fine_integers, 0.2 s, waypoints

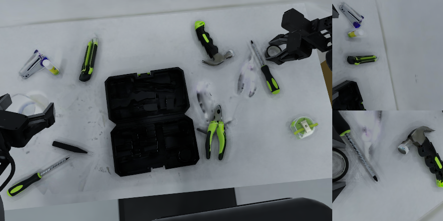R 506 -342 22, 17 47 -87, 94 -34 0, 52. L 356 334 221, 77 -24 -59, -29 -96 0, 99. Camera 157 40 835, 23 -2 -97, -10 -99 0
50604,-34173,2218,-22764,-15878,-6102,5165,35551,33359,22127,26596,-3969,13425,9913

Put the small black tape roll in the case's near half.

50154,-33445,6428,-22542,-16157,-6146,1088,34521,34354,20212,25795,-6343,12533,5645
